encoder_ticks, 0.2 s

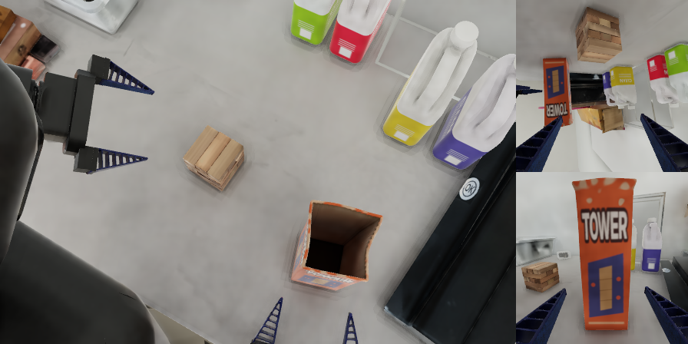R joints 34 -21 11 -67 4 -77 -76, 166 -270 109, 95 28 15, 29 -96 1, 103. L joints 14 54 -14 -134 77 35 -41, 275 84 198, 41 -74 -53, 89 44 8, 103. Camera 113 -201 852, 26 14 -95, 48 -88 0
2432,1804,2171,1283,2089,1171,1186,103,2210,2662,1888,518,2929,2451,1584,103

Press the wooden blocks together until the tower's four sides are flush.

2432,1803,2173,1283,2084,1172,1184,103,2277,2662,1918,519,3017,2422,1639,103
